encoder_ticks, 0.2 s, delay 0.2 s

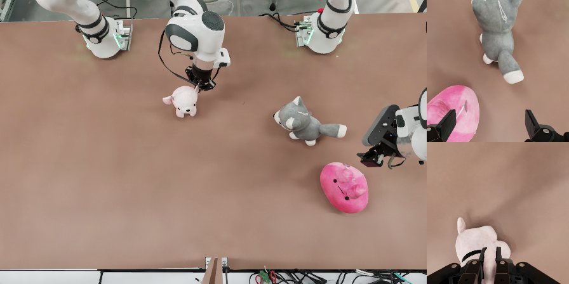R joints 40 22 20 -114 -19 125 -73, 309 -60 124, 4 -19 -98, 57 81 -14, 15. L joints 10 29 -16 -80 3 90 119, 608 494 267, -32 -6 -94, -79 57 23, 89. Camera 875 27 1041, -34 -3 -94, 0 100 -3
2503,2304,2281,746,1830,3471,1221,15,2161,2377,1865,1134,2082,3077,3406,89

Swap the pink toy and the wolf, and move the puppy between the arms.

2500,2304,2285,748,1829,3468,1222,0,2129,2306,1842,1013,2182,3276,3501,89
